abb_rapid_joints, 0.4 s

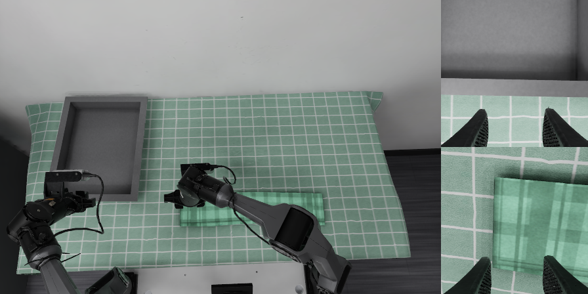R joints 59 119 -97 5 65 53, 226 88 92, -2 13 -99, 5 -99 -13, 35. L joints 37 64 -48 -23 59 47, 234 381 194, 45 -2 -89, -2 -100 1, 35. Camera 13 3 1046, 38 -2 -93, -5 -100 0
T_ROB_R: MoveAbsJ [59.1,119.3,-97.4,4.5,65.4,52.9], vmax, fine, tool0;
T_ROB_R: g_MoveTo 34.9;
T_ROB_L: MoveAbsJ [37.2,63.9,-47.7,-22.9,59.4,47.1], vmax, fine, tool0;
T_ROB_L: g_MoveTo 34.8;

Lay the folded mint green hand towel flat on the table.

T_ROB_R: MoveAbsJ [60.5,122.1,-99.8,2.7,66.1,55.8], vmax, fine, tool0;
T_ROB_R: g_MoveTo 35.5;
T_ROB_L: MoveAbsJ [37.3,64.1,-47.8,-23.1,59.4,47.5], vmax, fine, tool0;
T_ROB_L: g_MoveTo 35.3;
